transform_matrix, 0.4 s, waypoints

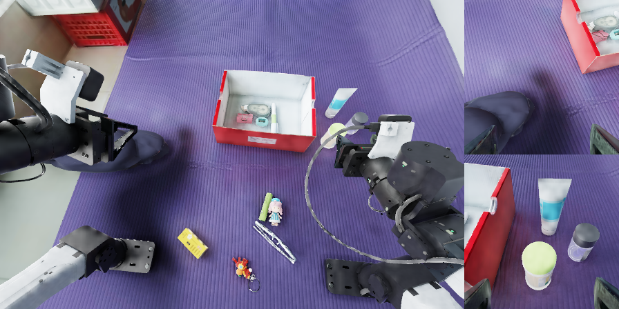R 292 -257 145, 89 3 -45, 5 -100 5, 74. L 231 236 260, 67 -21 -72, -30 -95 0, 65. Camera 56 -5 560, 40 7 -92, 9 -100 -4
right matrix: 0.447 0.051 0.893 0.292 0.063 -0.998 0.025 -0.257 0.892 0.045 -0.449 0.145; gripper: 0.074
left matrix: 0.683 -0.300 0.666 0.231 -0.214 -0.954 -0.210 0.236 0.698 0.001 -0.716 0.260; gripper: 0.065

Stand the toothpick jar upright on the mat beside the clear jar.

right matrix: 0.388 0.029 0.921 0.296 0.030 -0.999 0.019 -0.257 0.921 0.020 -0.389 0.166
left gripper: 0.066
